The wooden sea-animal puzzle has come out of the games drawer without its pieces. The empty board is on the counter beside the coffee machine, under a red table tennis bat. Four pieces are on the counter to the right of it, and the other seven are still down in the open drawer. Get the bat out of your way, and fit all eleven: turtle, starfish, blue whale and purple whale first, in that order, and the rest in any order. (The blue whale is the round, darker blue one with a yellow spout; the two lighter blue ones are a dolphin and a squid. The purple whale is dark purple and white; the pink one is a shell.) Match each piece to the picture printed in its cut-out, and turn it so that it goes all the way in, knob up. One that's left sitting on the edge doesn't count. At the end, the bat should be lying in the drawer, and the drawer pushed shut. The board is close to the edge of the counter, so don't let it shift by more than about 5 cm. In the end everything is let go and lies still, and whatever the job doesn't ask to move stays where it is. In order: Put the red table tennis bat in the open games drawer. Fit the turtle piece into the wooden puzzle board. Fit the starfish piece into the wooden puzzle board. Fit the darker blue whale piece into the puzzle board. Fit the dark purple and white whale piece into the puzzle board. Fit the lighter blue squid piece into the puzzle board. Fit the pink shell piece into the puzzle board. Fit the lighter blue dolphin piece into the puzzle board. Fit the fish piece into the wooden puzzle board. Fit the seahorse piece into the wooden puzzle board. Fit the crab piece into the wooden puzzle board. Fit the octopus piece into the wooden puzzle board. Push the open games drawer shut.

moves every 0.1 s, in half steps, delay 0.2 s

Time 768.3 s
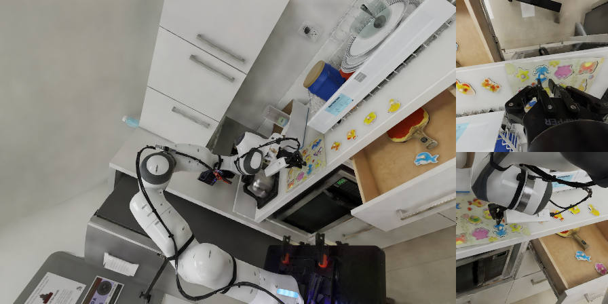C509 R451630492503598517417493556025e397482426

hold
hold
hold
hold
R517492477498498499506
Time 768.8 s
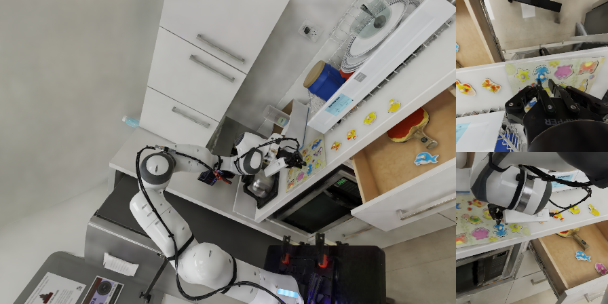C509 R451630492503599517418493557025e397482426

R534482455498496499506
R539478449498494499505
R546482436498492499500
R549486427498488499500
R554494420498486499500
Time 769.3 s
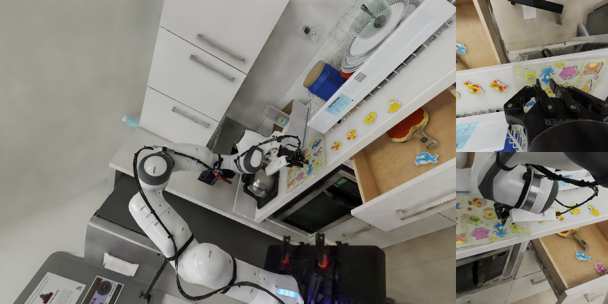C509 R456628487503599515418494557032e397481423

R542496435498488499500
R544498435498488499500
R545498434498486499500
R551498428497486501500
R543496439500488500500
